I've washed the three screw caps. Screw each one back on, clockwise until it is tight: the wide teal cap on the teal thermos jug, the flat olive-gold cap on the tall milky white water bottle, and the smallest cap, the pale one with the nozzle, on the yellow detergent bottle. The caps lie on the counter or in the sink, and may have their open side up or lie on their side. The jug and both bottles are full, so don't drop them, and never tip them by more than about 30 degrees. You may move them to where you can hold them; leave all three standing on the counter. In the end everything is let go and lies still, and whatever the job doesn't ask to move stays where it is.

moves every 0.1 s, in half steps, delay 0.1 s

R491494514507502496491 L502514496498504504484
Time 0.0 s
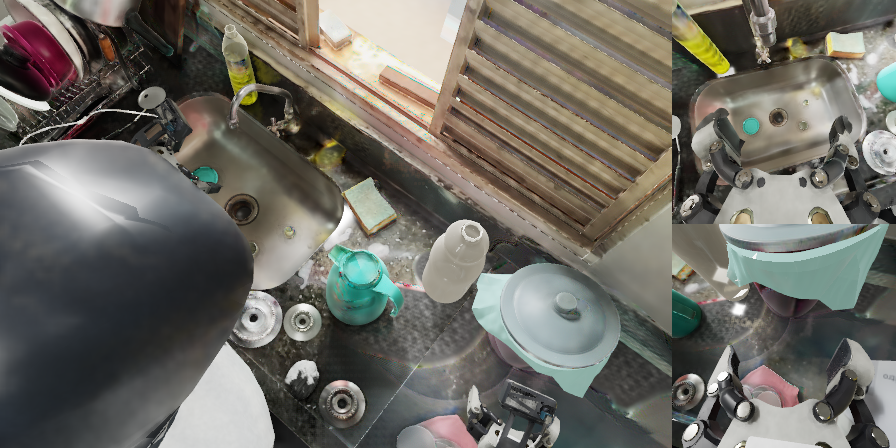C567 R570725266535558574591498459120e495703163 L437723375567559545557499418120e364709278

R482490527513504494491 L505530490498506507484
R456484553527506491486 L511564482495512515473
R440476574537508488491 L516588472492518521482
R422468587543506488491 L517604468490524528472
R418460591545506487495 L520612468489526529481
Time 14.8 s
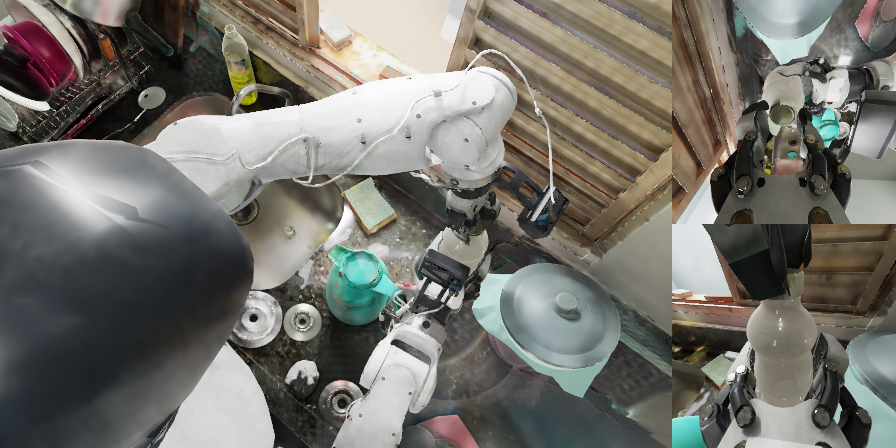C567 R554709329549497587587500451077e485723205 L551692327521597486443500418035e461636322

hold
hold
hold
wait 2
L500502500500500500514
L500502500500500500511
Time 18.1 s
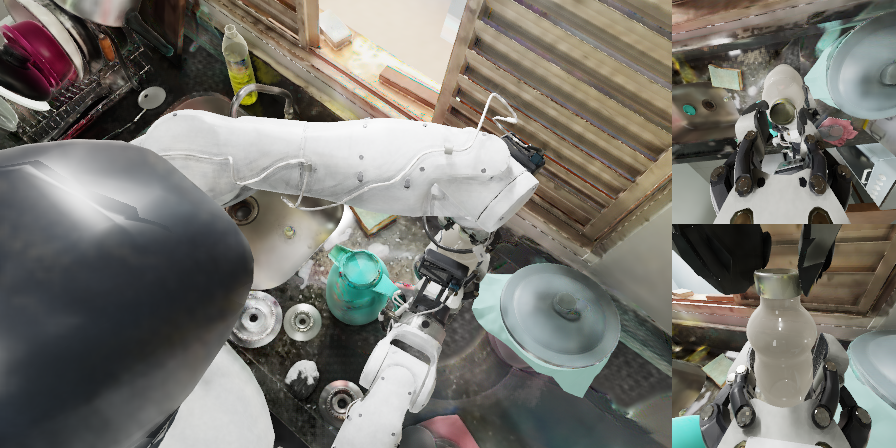C567 R554709329548497588588500452077e485723205 L550692327518597517567500426035e460631322

L501498499500508500490
L501502499500516500490
L500506500500528500490
L500508500500538500490
L500510500500540500490
L500510500500538500490
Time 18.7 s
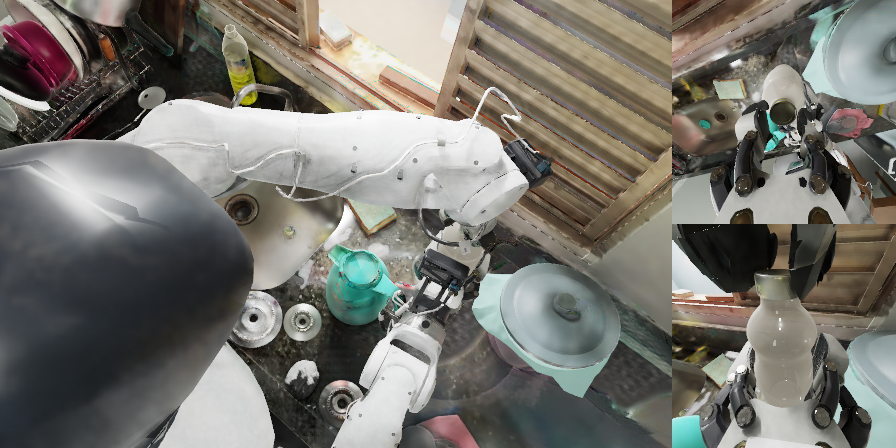C567 R554709329548497587588500452077e485723205 L551692327522597512546500411035e458631325

L500514500500538500490
L500514500500538500490
L499514501500538500490
L497512500499538501490
L497512500499538501490
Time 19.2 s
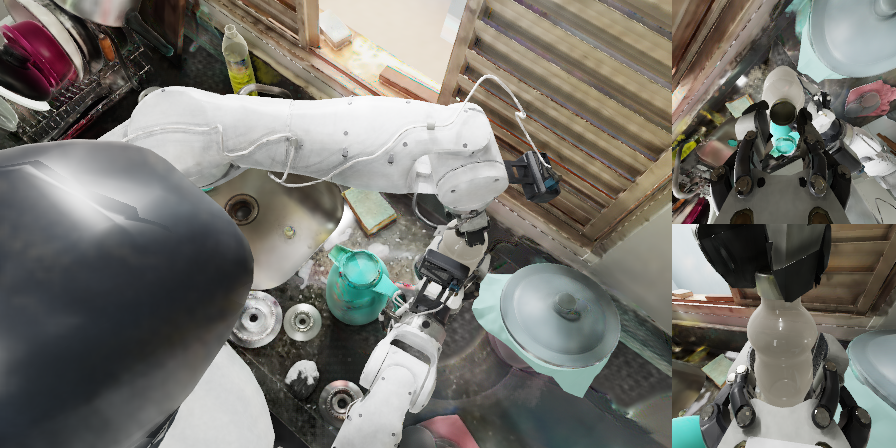C567 R554709329548497587587500451077e485723205 L551692327526597504512501401035e456631329

L497510500499536501490
L497510500499538501490
L497512500500538503490
L497512500500536503490
L500500500500500500490
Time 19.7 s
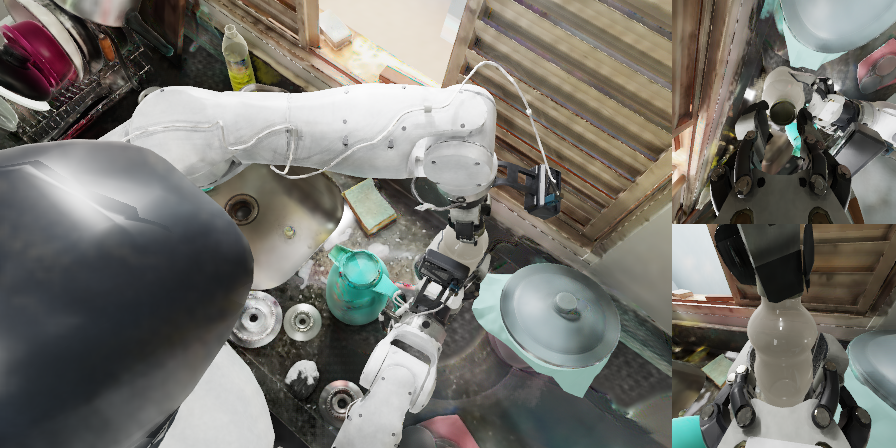C567 R554709329548497587587500451077e485723205 L551692328525597495478501403035e456632329

L500500500500500500490
L499502499500510500490
hold
hold
hold
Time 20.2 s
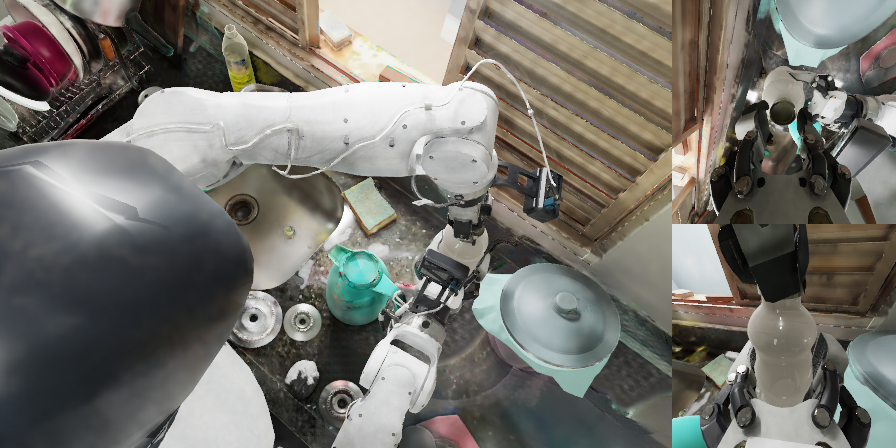C567 R554709329548497587588500452076e485723205 L551692328525597495477501403035e456632329

L500502500500506500490
L500504500499512501490
L500500500500500500490
L500500500500500500490
hold
hold
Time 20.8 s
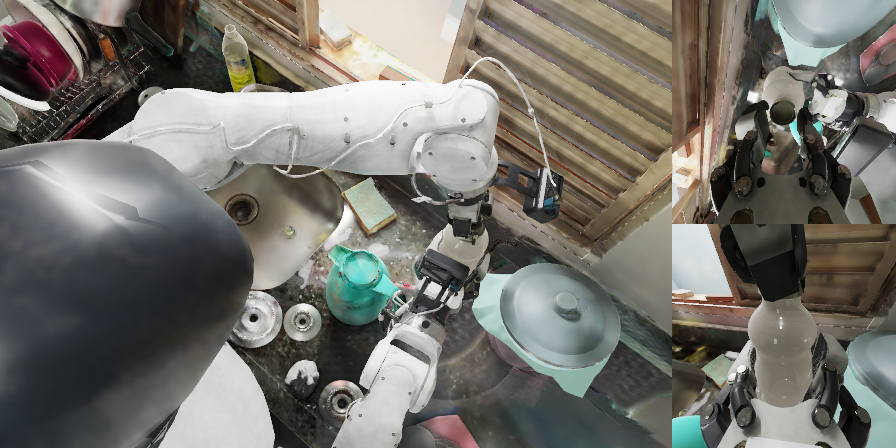C567 R554709329548497587588500452076e485723205 L551692328525597494474501403035e456633329

hold
hold
R500502500500500500517 L500500500500500500518
R500502500500500500517 L500500500500500500518
R500500500500500500515 L500500500500500500515
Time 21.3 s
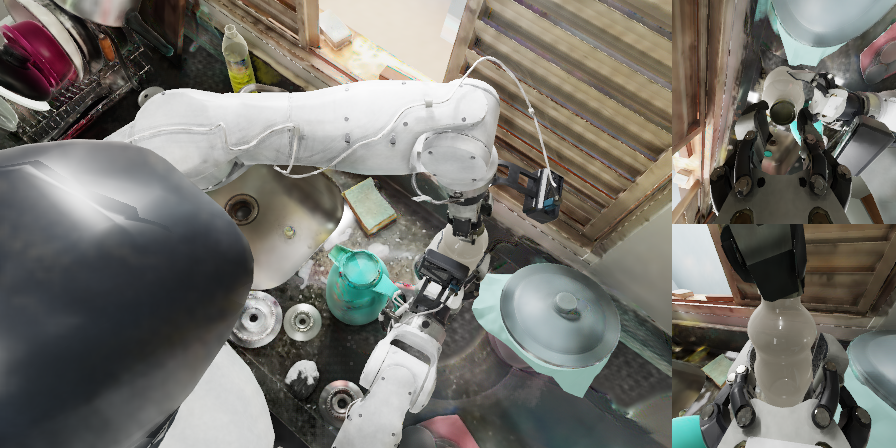C567 R553710329548497588588500452089e485723205 L551692328525597494474501404048e456633329

R503496497
R503494497
R503494497
R504494499
R500496494500502500507 L500488500
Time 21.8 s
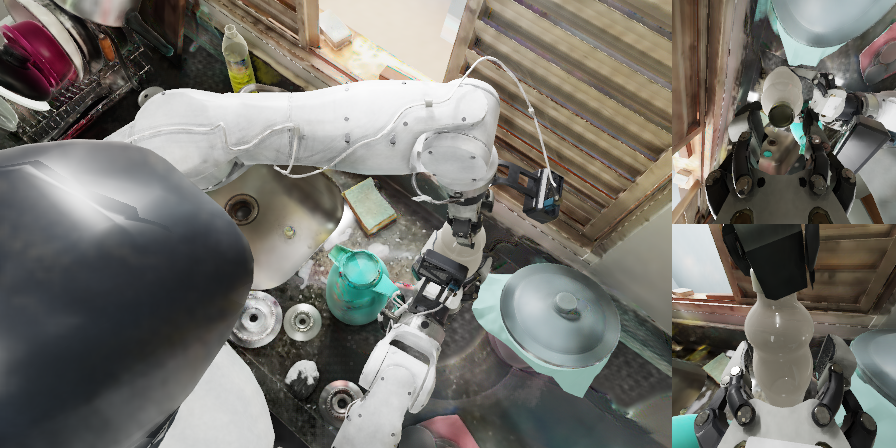C567 R553710329548497588588500452092e485723204 L551692328525597494474501404051e456633329

R495496488500500500507 L500474500
R482496468500500500505 L487462506500500503505
R473496449 L473458511501500504505
R461486433500498503500 L441484527504500510508
R456476424498496504500 L415514534503500516506
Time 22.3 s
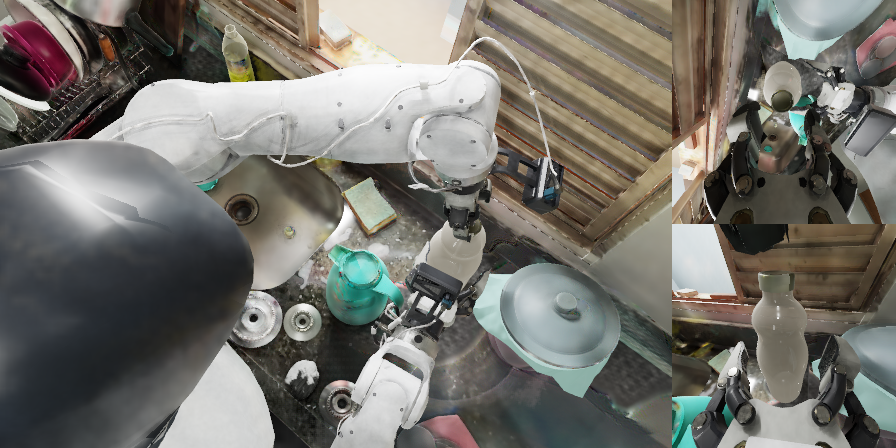C567 R550708321548497587587500452098e482721198 L547685329523597494473500404056e453629331

R455468441499484511500 L393542540502498517508
R457464458498472518500 L385552540502500514506e417478570
R463460480495462524500 L379562537502500511508e410478565
R462460494494454529500 L378566535502500509506
R460452501494452529500 L378570529501500507508
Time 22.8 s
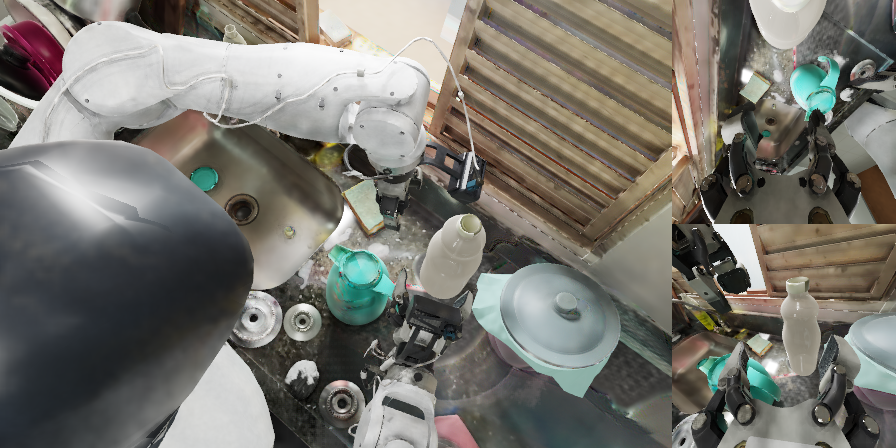C567 R537701311526507596595516474099e482717185 L521696339512599496474499403068e435625347

R460448501496452528500 L380574525501500504506
R455440501496450528500 L383580523500502503508
R455440498494450527500 L381582521500502503505
R455432492494450527500 L384584521500500500508
R454428488493450528500 L387586521501500499505
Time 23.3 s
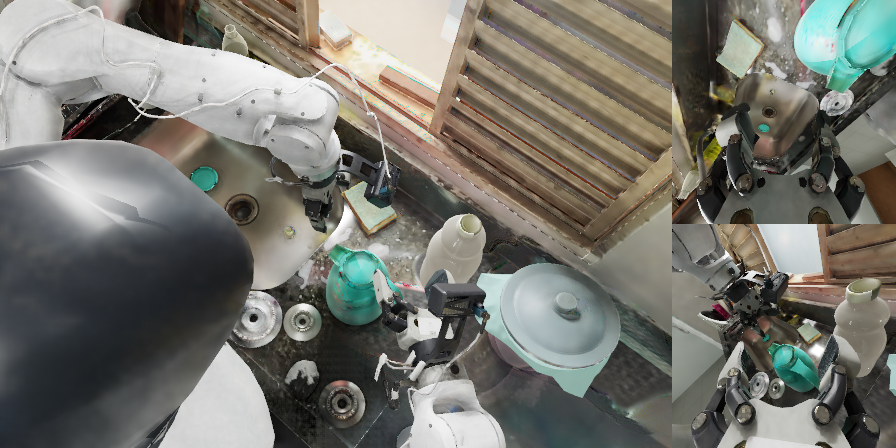C567 R522687310471512595586547520099e506718192 L490716347511599498473501404080e408630358

R457420482493450528500 L388588523503500500508
R458416481496448528500 L388590523503500500505e403550509
R464422484496450525500e597460539 L391590529503500500507e404556504
R469430487496454525500e593454531 L394592529500500500505
R482456492495466515500 L396592535500500500500
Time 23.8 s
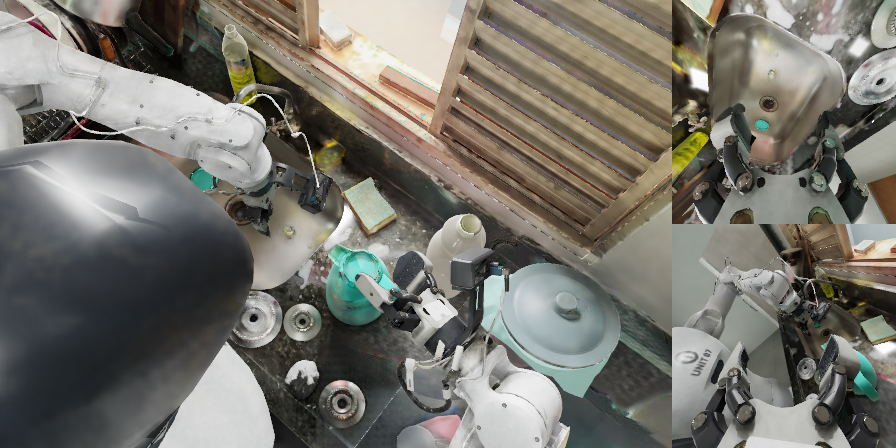C567 R511668305433504574557566548099e525713202 L467735355514599503472506404089e388638361

R487472498498478510500 L396592540501500501500
R494486500500490506500e533474495 L400590550503500503500
R499494501e532472476 L402588559503500506500
R500504500 L406586569501502507500e465538488
L409584575500502508500e475540490
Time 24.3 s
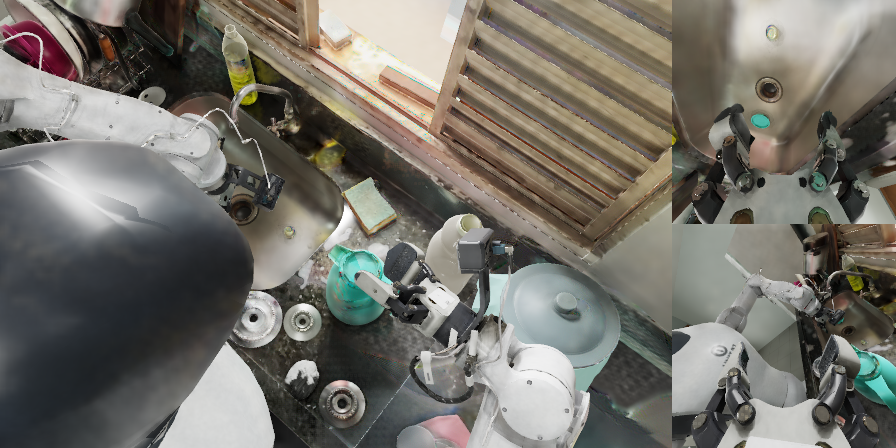C567 R509663304423500564546571554099e535706203 L444757368513599505469509405091e374646358

Re516482485 L414580581500500508500
Re521478481 L418576585498502510500
L425568590498502513500
L429564591498502513500
L441554583497504511500
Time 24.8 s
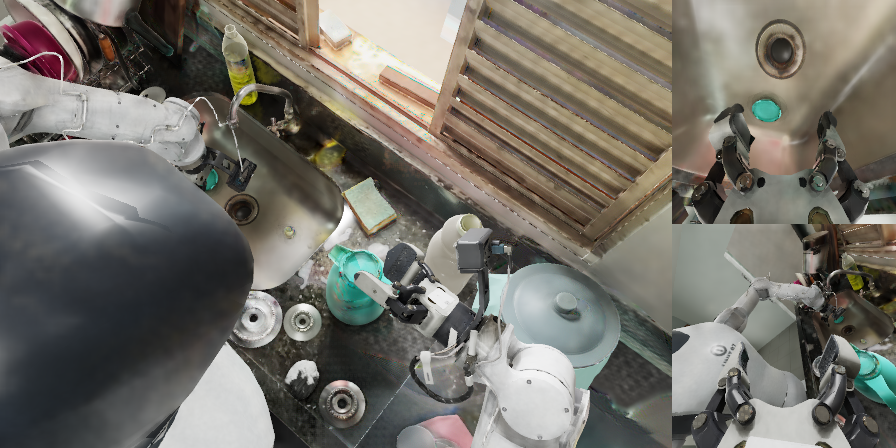C567 R509664304423501564546571554099e538704200 L425775389506600503466505406091e376654358

Re518480484 L447546575497504511500e542550502
Re519478483 L463532555498502510500e531542499
L476522533
L489512512
L493506504
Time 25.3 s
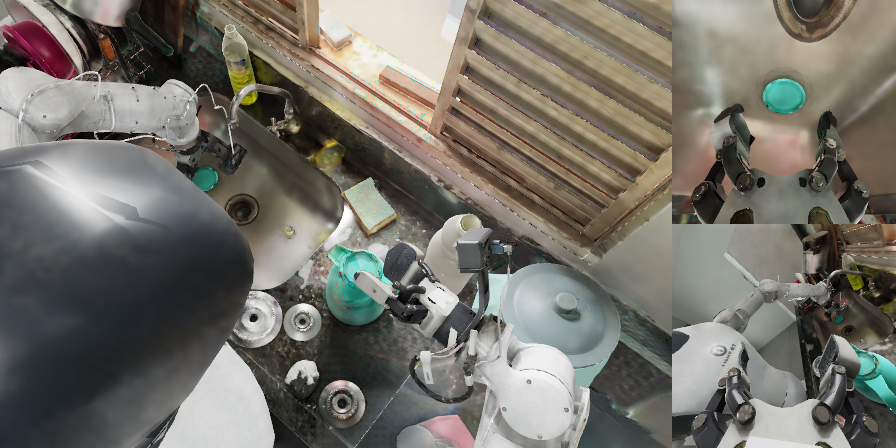C567 R509663304423501564546571554099e539702199 L416783403500600501463501407091e384662359

hold
hold
hold
hold
hold
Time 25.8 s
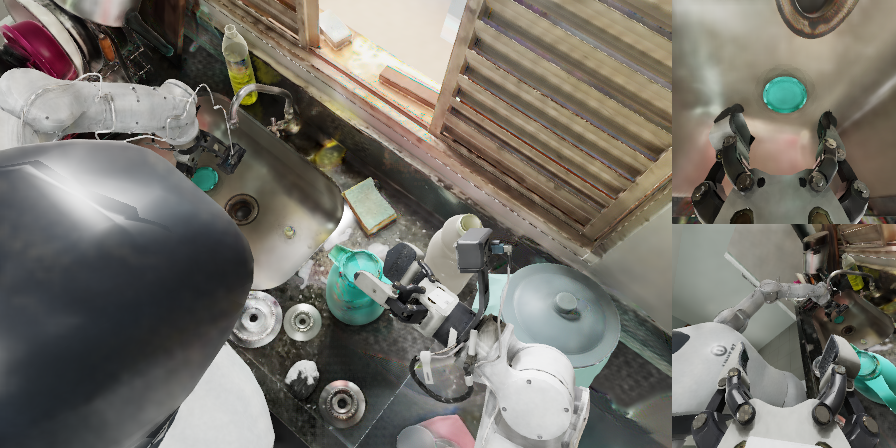C567 R509663304423500564546571554099e540702198 L416783404500600501463500407091e385663359

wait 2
L501506499
L501514499
L503528497
L501540499
L499542499
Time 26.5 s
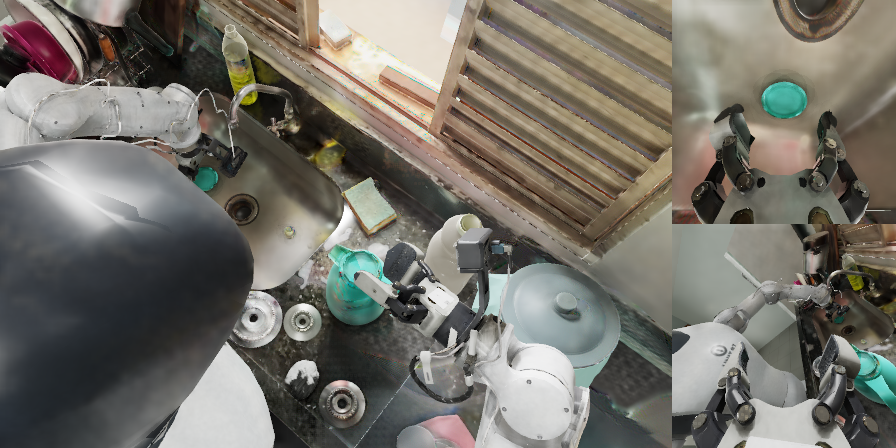C567 R509663304423500564546571554099e540702198 L417788403500600500463500407091e387666359

L497538500
L497526503
L499516501
L499506501501500501460
L500502500500500500460
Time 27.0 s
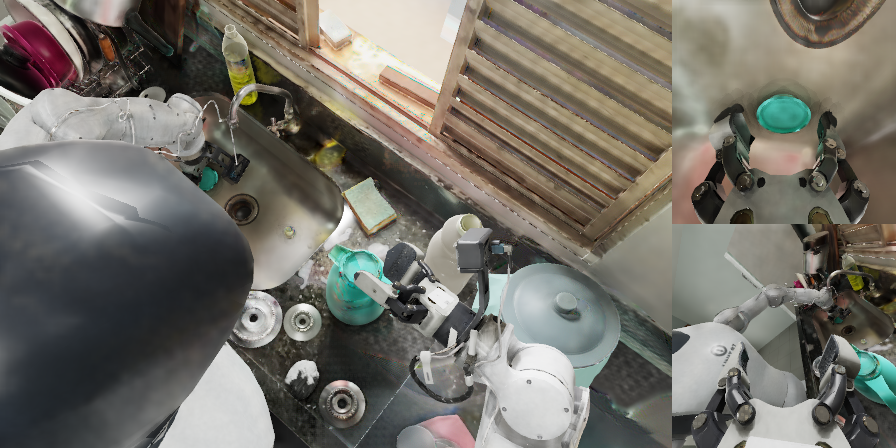C567 R509663304423500564546571554099e540702198 L416794403499600500463500407080e391671357

L499500501500500500460
L500500500500500500460
L500500500500500500460
L500500500500500500460
hold
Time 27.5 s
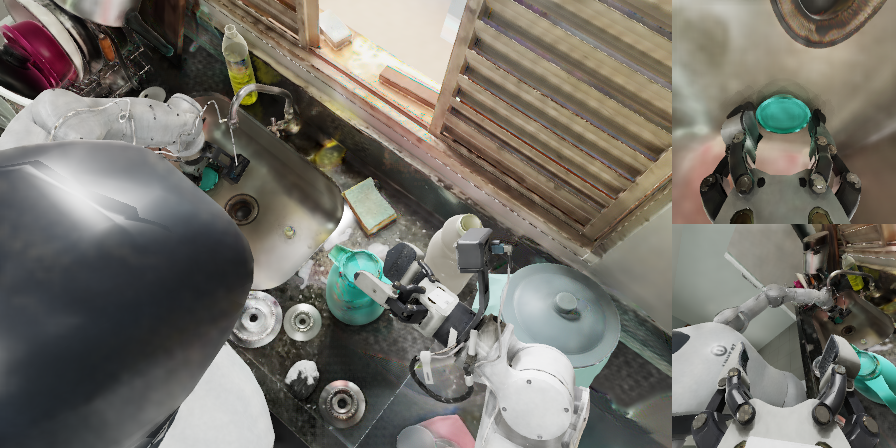C567 R509663304423500564546571554099e540702198 L416794403499600500463500407067e390670358

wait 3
L500488500
L500476500
L511454488497506494490
L521440470493510490490
L540438440490518480490
L555444418487526471490
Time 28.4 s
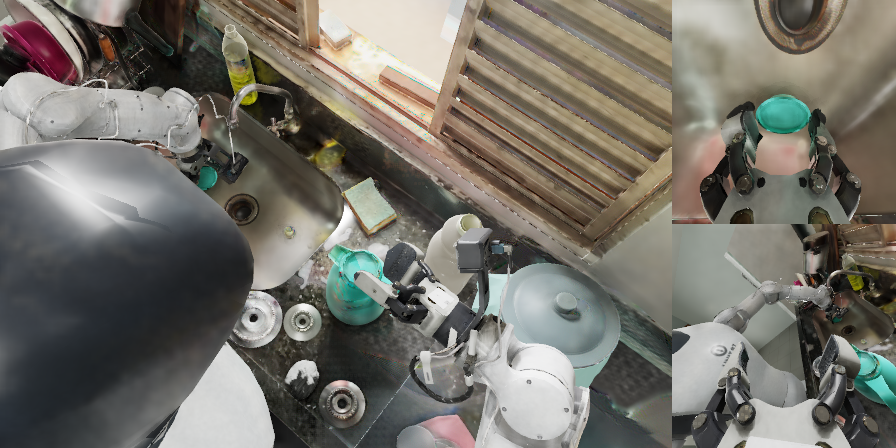C567 R509663304423500564546571554099e540702198 L420784396506600496456499410067e383663359

L566448403485528465490
L570446401482528462490
L574442403482528459490
L575440407485526457490
L578434413487524455490e461498484
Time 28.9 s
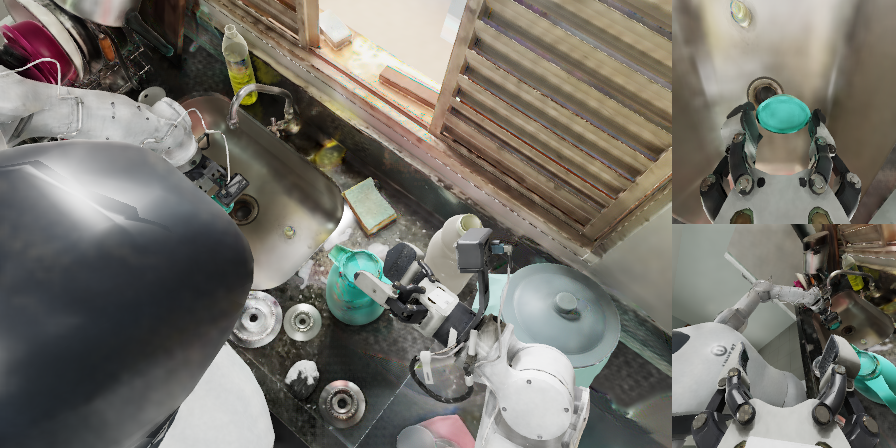C567 R509663304423500564546571554099e540702198 L437771371536590476435506424067e372656357

L576430417487524455490e468504486
L579426423485522454490
L577426424487522455490
L576420431489520456490
L574414436492518456490
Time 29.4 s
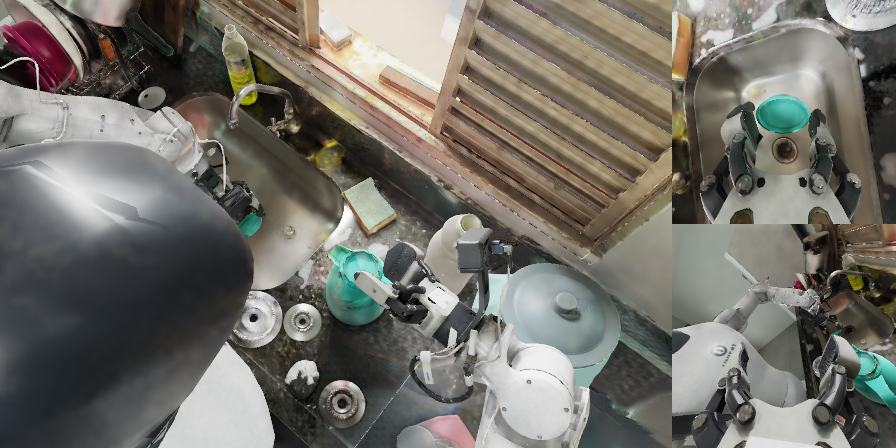C567 R509663304423500564546571554099e540702198 L455754353559569459427524436067e367655355

L572408443494516457490
L571404447493514460490
L567398452496512463490e494506497
L569390454499512463490e494508497
L562388458499510466490
